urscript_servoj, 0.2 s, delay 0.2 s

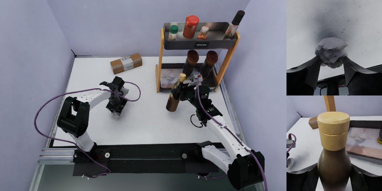R joints 15 56 37 1 -12 14, 321 -172 207, 86 44 -27, 36 -89 -28, 58. L joints -25 98 64 -50 4 2, 256 182 43, 9 -10 -99, -42 -90 5, 49. Camera -161 19 949, 51 0 -86, 0 -100 0
servoj([0.2648, 0.9824, 0.6476, 0.0257, -0.2020, 0.2382]) # right
rq_move(98) # right
servoj([-0.4357, 1.7073, 1.1090, -0.8690, 0.0718, 0.0264]) # left
rq_move(124) # left

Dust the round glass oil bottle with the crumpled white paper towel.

servoj([0.2417, 0.9774, 0.5813, 0.2964, -0.0964, 0.1219]) # right
rq_move(205) # right
servoj([-0.4060, 1.7166, 1.0783, -0.8003, 0.0263, 0.0262]) # left
rq_move(239) # left
